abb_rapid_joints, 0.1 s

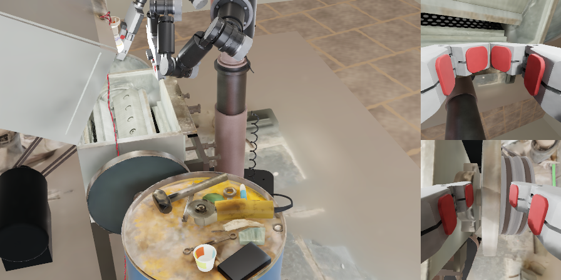R joints -50 89 -144 88 18 -88 -146, 582 -214 114, 42 16 -89, 34 -94 0, 66. L joints -124 -108 148 -112 -31 120 -107, 327 57 164, 5 -34 -94, 36 -87 34, 0. Torso joints 206. Base. Head 24 60. Camera -97 2079 1378, 7 -79 -61, -100 -9 0
T_ROB_R: MoveAbsJ [-50.4,88.7,-143.5,87.6,17.6,-87.8,-145.8], vmax, fine, tool0;
T_ROB_R: g_MoveTo 65.6;
T_ROB_L: MoveAbsJ [-123.9,-108.4,148.5,-112.2,-31.0,120.3,-107.0], vmax, fine, tool0;
T_ROB_L: g_MoveTo 0.0;
Set_torso [206.3];
Set_base [0.0,0.0,0.0];
Set_head [23.9,60.0];

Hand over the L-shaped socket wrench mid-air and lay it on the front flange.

T_ROB_R: MoveAbsJ [-50.6,88.8,-143.6,87.0,17.4,-87.1,-145.9], vmax, fine, tool0;
T_ROB_R: g_MoveTo 65.8;
